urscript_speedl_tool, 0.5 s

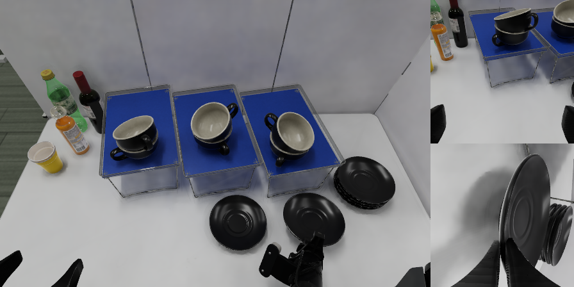R 217 661 208, 33 61 72, 26 -79 55, 4. L -272 461 115, 13 44 89, 99 -4 -13, 101. Camera 732, 0 79 61, 100 0 0

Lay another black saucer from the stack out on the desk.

speedl(in_tool([0.006, -0.046, 0.035, 0.02, 0.01, -0.01]), a=5) # right
rq_move(255) # right
speedl(in_tool([0.000, 0.000, 0.000, 0.00, 0.00, 0.00]), a=5) # left
rq_move(0) # left
